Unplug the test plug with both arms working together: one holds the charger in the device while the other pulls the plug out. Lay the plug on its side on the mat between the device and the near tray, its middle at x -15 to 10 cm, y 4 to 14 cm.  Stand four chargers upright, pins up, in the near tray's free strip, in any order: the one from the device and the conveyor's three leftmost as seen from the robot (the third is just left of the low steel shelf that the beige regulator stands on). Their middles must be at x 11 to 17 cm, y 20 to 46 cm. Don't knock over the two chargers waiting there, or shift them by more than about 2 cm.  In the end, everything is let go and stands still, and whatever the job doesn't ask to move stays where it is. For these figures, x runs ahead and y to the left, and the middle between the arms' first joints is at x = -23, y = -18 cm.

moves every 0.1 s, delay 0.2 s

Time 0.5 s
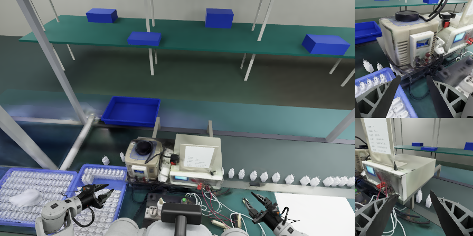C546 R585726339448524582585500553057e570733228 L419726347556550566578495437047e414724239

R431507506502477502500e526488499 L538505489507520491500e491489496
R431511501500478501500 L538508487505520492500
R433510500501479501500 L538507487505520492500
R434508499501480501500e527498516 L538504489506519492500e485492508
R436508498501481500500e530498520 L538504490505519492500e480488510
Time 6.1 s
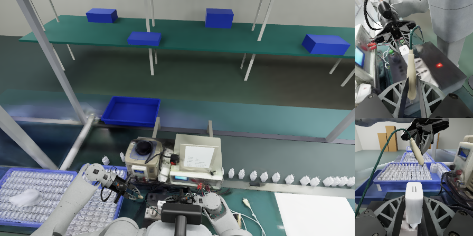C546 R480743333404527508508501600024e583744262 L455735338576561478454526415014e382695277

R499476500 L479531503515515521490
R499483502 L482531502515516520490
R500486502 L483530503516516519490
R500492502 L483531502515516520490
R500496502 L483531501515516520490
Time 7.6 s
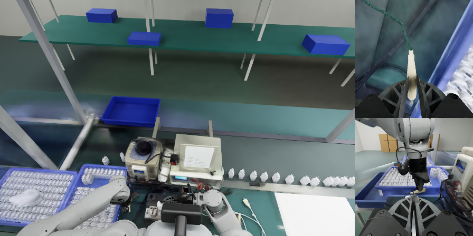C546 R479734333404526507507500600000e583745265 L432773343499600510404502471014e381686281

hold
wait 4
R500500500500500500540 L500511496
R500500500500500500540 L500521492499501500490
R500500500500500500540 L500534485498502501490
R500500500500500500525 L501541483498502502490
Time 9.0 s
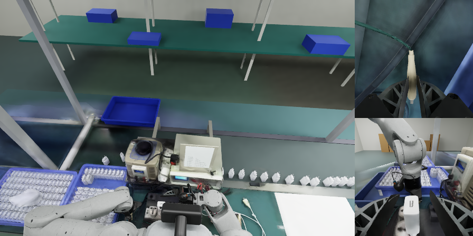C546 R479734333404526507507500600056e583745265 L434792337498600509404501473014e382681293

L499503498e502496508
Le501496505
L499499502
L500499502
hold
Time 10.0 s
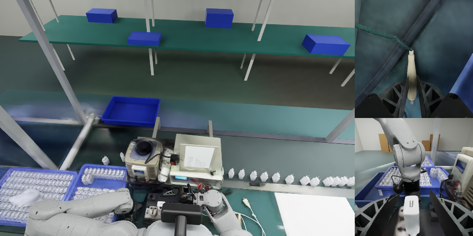C546 R479734333404526507507500600056e583745265 L433794336498600508404500473014e382680297

R500517500 L500499500500500500515
R500521500498500500494 L500499500500500500512
R500519500498500500494 L500499500
R501512500499500500460
R501505499499500500460
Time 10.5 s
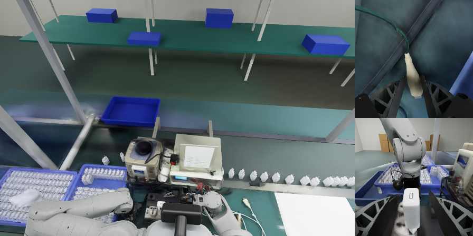C546 R479739333404525507507499600052e583744263 L433794337498600508404500474028e382680297

R500502500500500500463
R500501500500500499478
R500501500499500499478
R500501500499500500478
hold
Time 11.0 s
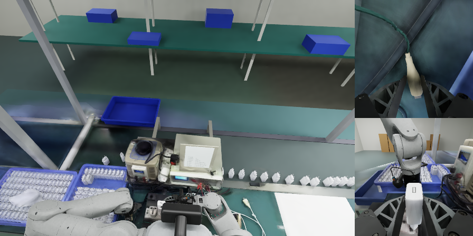C546 R479741333404526507507500600023e583744262 L433794337498600508404500474028e382680296

hold
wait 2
R500499500
R500498500
R500496500
R500495500
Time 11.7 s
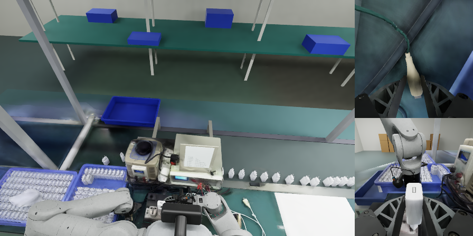C546 R479741333404526507507501600023e583744262 L433794337498600508404500474028e382680296

R500494500
R500493500
R500492499
R499491499
R499492500
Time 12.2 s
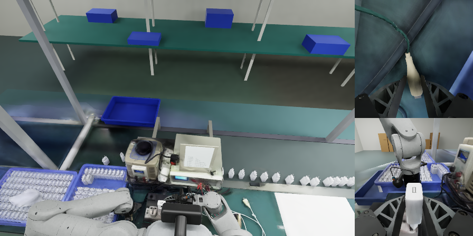C546 R480740333404526507508501600024e583744263 L433794337498600508404500474028e382680296

R499492500
R499491499
R499492499
R499492500
R499492500
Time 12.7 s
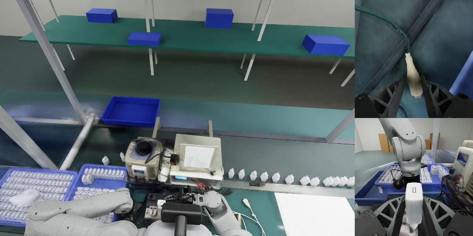C546 R480739333404526507508501600024e583744263 L433794337498600508404500474028e382680296

R499492500
R499493500
R500493500
R500493500
R500492500
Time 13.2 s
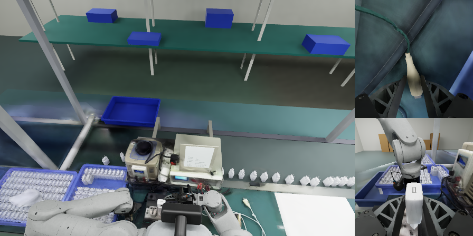C546 R479737333404526507507501600024e583745264 L433794337498600508404500474028e382680296

R499492500
R499492500
R499494500
R499495500
R500496500
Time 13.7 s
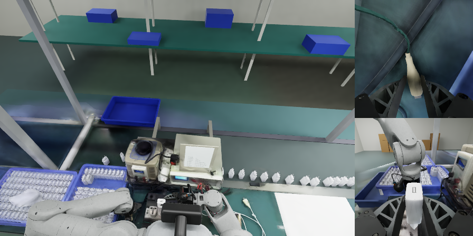C546 R479735333404526507507501600024e583745265 L433794337498600508404500474028e382680296

R500496499
R500496499
R499497499
hold
hold
R500499501506499499490 L500493499497497499500
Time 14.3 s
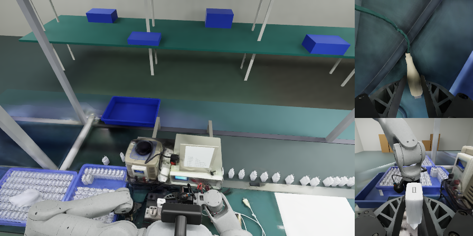C546 R479734333404526507507501600024e583744265 L433794337498600508404500474028e382680295

R500499501512497499490 L500487499495494498500
R499500502523494497490 L501474504492488496500
R499501502531492496490 L501464503488484494500
R499502502536490496490 L502459509488483493500
R499502503537490495490 L503461509489482492500
R500502504537490495490 L504464510490482491518
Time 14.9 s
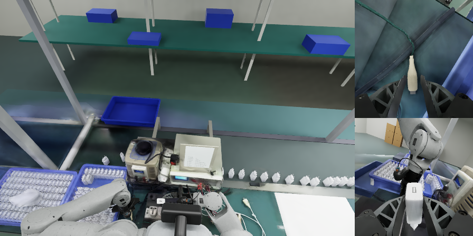C546 R479733333404525508497462592024e586743268 L434782334505599490410501456028e381682290

R499501504538489496490 L506466509490481490518
R499502504537490495490 L507468509491481490510
R499502504537490495490 L508469509492481489500
R499501503537490496490 L510471510492481488500
R500501504537490496490e491505500 L511472510492481488500
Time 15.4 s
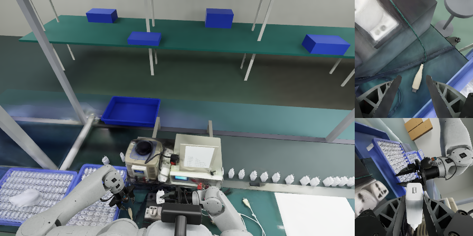C546 R478733335404526507479412542024e588742271 L438764337529593476430504429045e381685286

R499500504537490496490 L511473509492481489500
R499500504537490497490 L511473509492481488500
R499500503537490497490e502499504 L512471508493482488500
R499501504536490496490e522488513 L513470507493482488500
R500503502540488494490 L516469505494484487500e500503485
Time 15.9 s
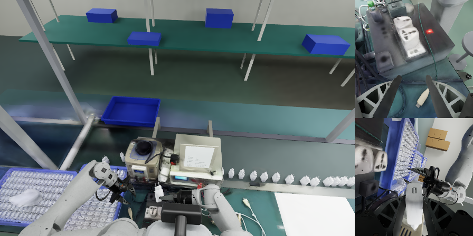C546 R478733337403525508474410464024e586743273 L445748341559578479462503408045e381689281

R499502501542488495490 L517468503494485487500e500501485
R499502501543487495490e541468528 L519469497493488488500
R499503500543487494490e537467528 L523466495495490487500
R501504502538489493490 L524465495498493488500
R499502501535490495490 L522467495499495489500
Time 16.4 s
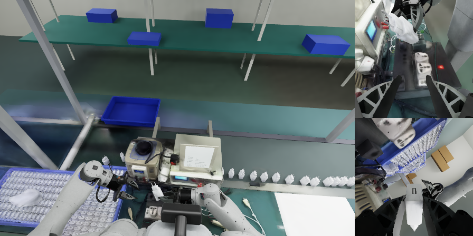C546 R477733339403525508482460410024e597735281 L455730342580559488486499401045e382692274

R500502502525493497490 L516477497500496493500
R500502501515495498490 L510486498500497496500e500495495
R501502502507498499490 L504493499e499492498
R501501502 L500501498
R501502501 L500502500
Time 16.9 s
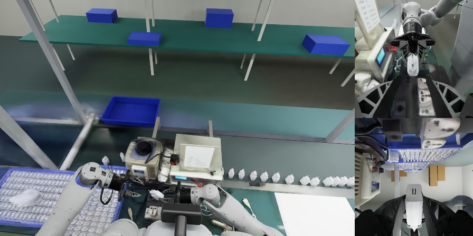C546 R477733339404525507493499400024e603728287 L462719340587549494493500400045e383695269

hold
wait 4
L511505499
L522509499500500502500
L529514495
L531517494
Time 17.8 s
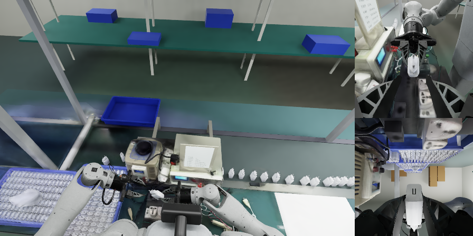C546 R477734339404526507493500400024e603728287 L465721341587549494494500400045e383693270

L524515494
L517510494
L508505497500501500460
L503502498500501500460
L500501500500500500469
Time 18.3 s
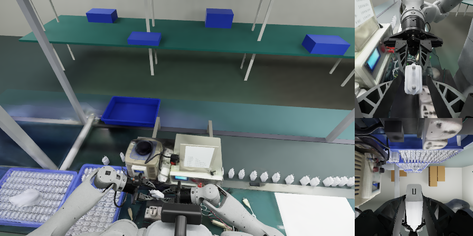C546 R477734339404526507493500400024e603728287 L477727340586550494493500400038e382690275

L500500500500500500477
L500500500500500500477
L500500500500500500477
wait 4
R500499500500500500523 L500500500500500500504
R500499500500500500523
R501499500500500500519
hold
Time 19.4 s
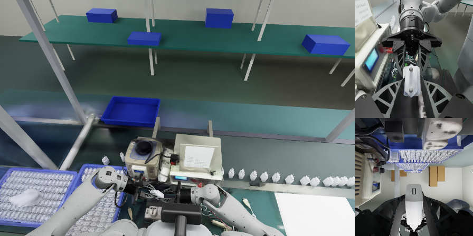C546 R477734339404526507492500400034e603728287 L477727339586550493492500400024e382690275

R513496499 L490495501
R524493498 L481489502
R532493497500500499525 L463493511498491502500
R536492496500500499525 L449501516496483505500
R534492497501501499514 L442512520495475507500
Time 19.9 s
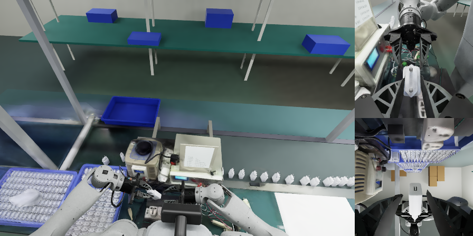C546 R484732339404526507493499400051e608723284 L471725339586551494493498400024e382692271

R530493498 L441520520494471508500
R521496498 L441523519493469508500
R513498499 L441524520493469508500
R505499499 L443524520493470509500e508499478
L445523520493470509500e506499485
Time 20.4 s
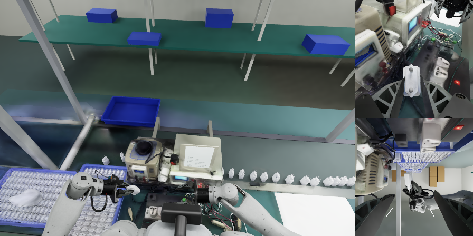C546 R498728338404526508492500400070e617709277 L442734349573563525540490409024e388699255

L453522522493471509500
L459522526493471509500
L470520530493472508500
L478518534494472508500
L489511530496480507500
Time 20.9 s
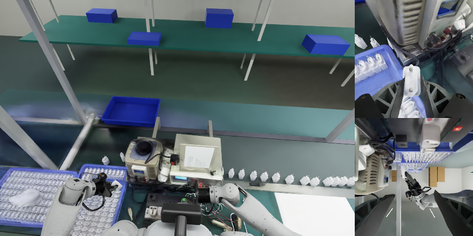C546 R498728338404526508492500400070e617708276 L415746360540579547584490447024e390699251

L493512522495485506500e485475524
L494514516495487505500
L494514515496488505500
L495523517497488504500
L496534518497488504500e491480533
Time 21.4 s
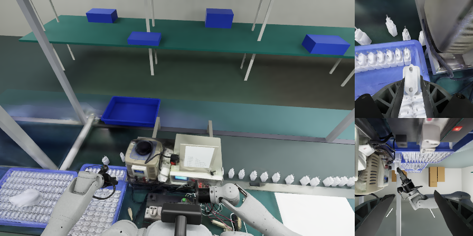C546 R498728338404526508492500400070e617708276 L408753373514586550598496479024e385695262

L498547508497494502500e492477529
L500557499497500502500
L500555494497501501500
L501545495
L500530497
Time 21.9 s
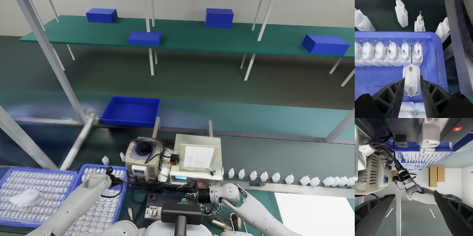C546 R498728338404526508492500400070e617708276 L406773379504587549600499493024e381689275

L500520497
L501509499
L501504498
hold
hold
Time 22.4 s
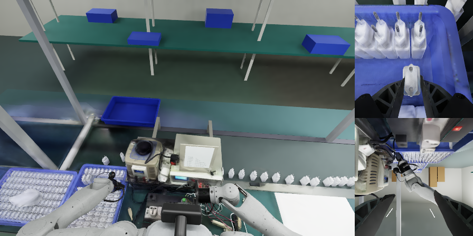C546 R498728338404526508492500400070e617708276 L406785378504588548600500492024e381685283

L501500499500500500517
L501500499500500500517
L500499500500500500512
L499498500
L499479500
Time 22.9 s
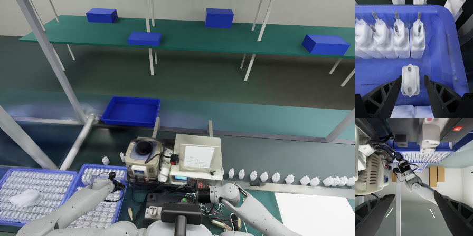C546 R498728338404526508492500400070e617708276 L407785378504588548600500492039e381686282

L500459499
L497445507503500500520
L492443509503501500520
L477461523503506503511
L464479535503510505500
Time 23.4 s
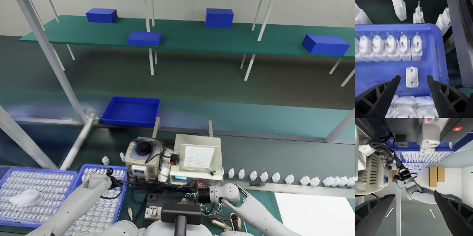C546 R498728338404526508492500400070e617708276 L405770377504589546600501490054e381689275

L453493540502512508500
L451498542502513509500
L450502542502513509500
L450502542501513509500
L464508540500510508500
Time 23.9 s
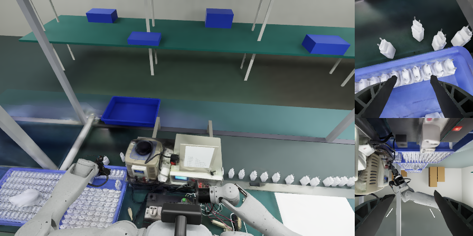C546 R498728338404526508492500400070e617708276 L383762397505586551594513468059e382683288

L478511541500507506500
L496514531499504503500
L504514522
L505509510
L501504503e504495508
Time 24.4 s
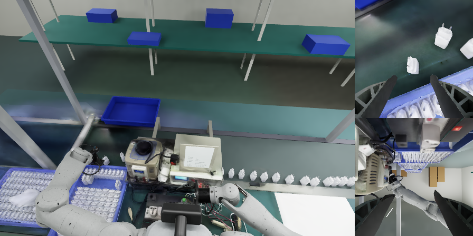C546 R498728338404526508492500400070e617708276 L373766414504586550589520458059e386677308

Le502495503
L500497502
L500497502
hold
hold
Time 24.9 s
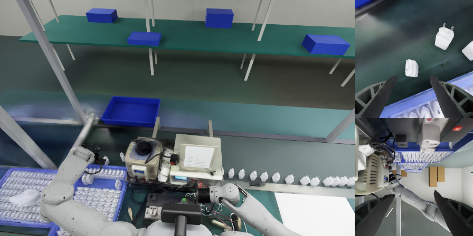C546 R498728338404526508492500400070e617708276 L374767415504587550588520458059e388676312

hold
L502510504500499500500
L504519509500497500500
L505529512
L505532514
L503528510e520508528
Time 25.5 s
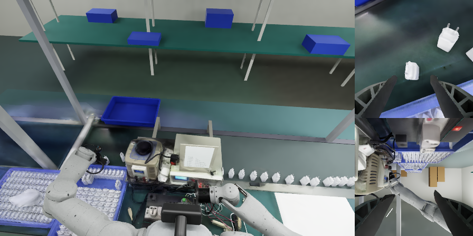C546 R498728338404526508492500400070e617708276 L374773418503586551590520461059e391678317

L503521507e518505523
L499510503499500502460
L500504501499500501460
L500502499499500500460
L501501499500500500473
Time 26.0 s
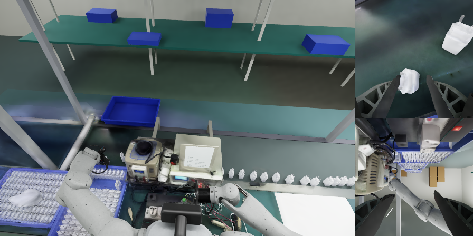C546 R498728338404526508492500400070e617708276 L375781422502586551590521461037e397681326

L501501499500500500486
L501501499500500500486
L501500500499500500486
L501500500
L500501500
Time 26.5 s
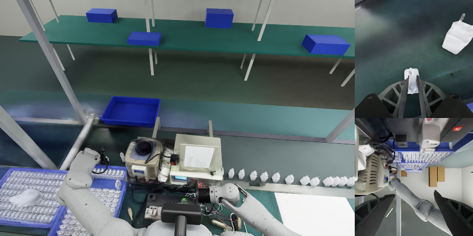C546 R498728338404526508492500400070e617708276 L375781422502586550590521461015e397681326

L500500500
hold
L500486499500500500504
L500472498
L498447501
L498432501
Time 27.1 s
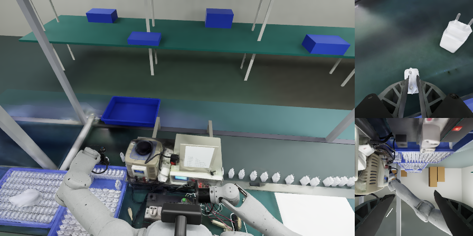C546 R498728338404526508492500400070e617708276 L376779421502587549590520460015e396679324

L498429498503499498500
L497435492503497497500
L494451477502493495500
L494463466501490493500
L491479451501487491500
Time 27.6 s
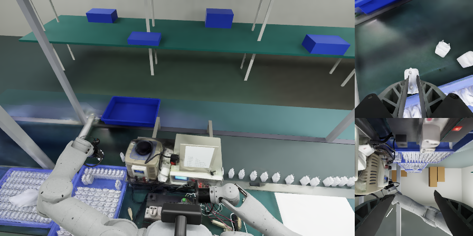C546 R498728338404526508492500400070e617708276 L374752415501588547591519463015e388670310

L492487444501485490500
L497498449502485488500
L496503456504487488500
L490529456498490494500e500498460
L488549459496491496500e501498470
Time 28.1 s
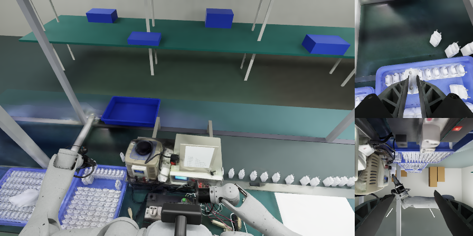C546 R498728338404526508492500400070e617708276 L372744392504587548598505483015e381688283

L493558476496496499500
L497559491
L498552496
L498544496
L498529498
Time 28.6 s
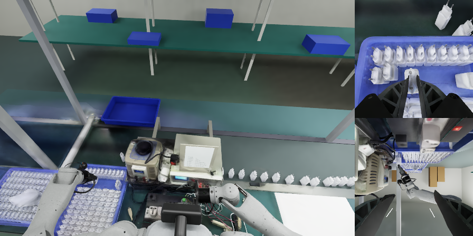C546 R498728338404526508492500400070e617708276 L370767381504588547600500492015e381688274

L498519498
L498508501
L498503500
L498499500
L498499500
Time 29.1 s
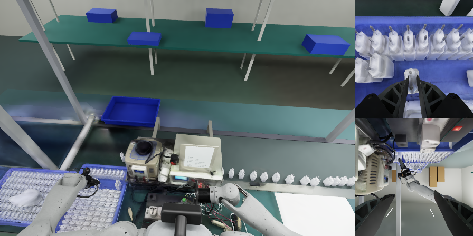C546 R498728338404526508492500400070e617708276 L370779381504589546600500492015e381686279

L498499500
L498499500
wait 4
L500500500500500500517
L500500500500500500517
L500499500500500500511
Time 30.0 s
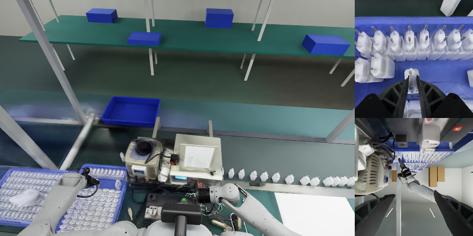C546 R498728338404526508492500400070e617708276 L370778381504588546600500492017e381686279

hold
L500481499
L500463498
L507456510502496498512
L514461517501492498512
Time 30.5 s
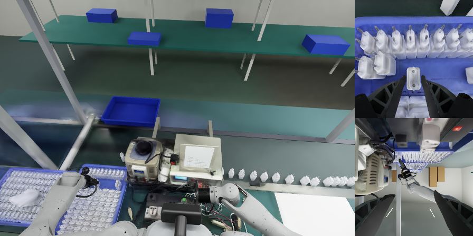C546 R498728338404526507492500400070e617708276 L369774379503589545600501492030e381687278

L527476532500488497507
L537489544500484496500
L543497547499483497500
L543499546498482497500
L542501545497482498500
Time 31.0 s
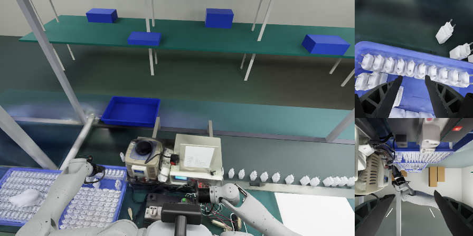C546 R498728338404526507492500400070e617708276 L380762393498589546598494516042e382684286

L540504544496482498500
L536508542497488499500
L530511541498493500500
L519512530498497500500
L512511521
